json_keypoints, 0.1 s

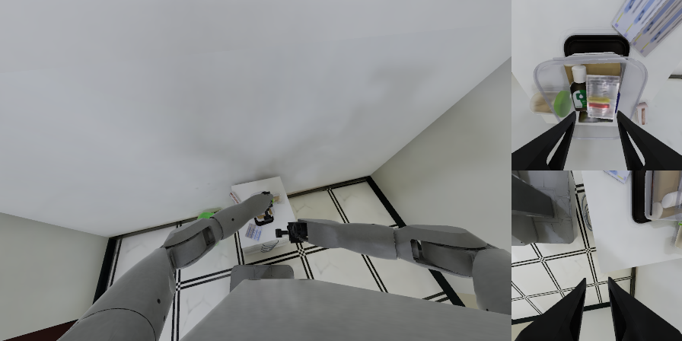R 327 -154 138, 8 0 -100, 100 5 8, 33. L 506 13 110, 18 5 -98, -27 96 0, 63. Base. Camera 160 58 1074, 54 -1 -84, 0 -100 0
{"right": {"points": [317.8, -154.0, 257.2, 300.9, -155.3, 135.4, 353.6, -152.8, 139.6]}, "left": {"points": [484.3, 6.4, 227.5, 494.7, 53.1, 109.8, 517.0, -27.2, 109.5]}, "base": [0.0, 0.0, 0.000]}

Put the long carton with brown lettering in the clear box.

{"left": {"points": [490.1, 17.6, 251.5, 505.2, 59.2, 133.2, 528.3, -16.0, 135.9]}, "base": [0.0, 0.0, -0.001]}
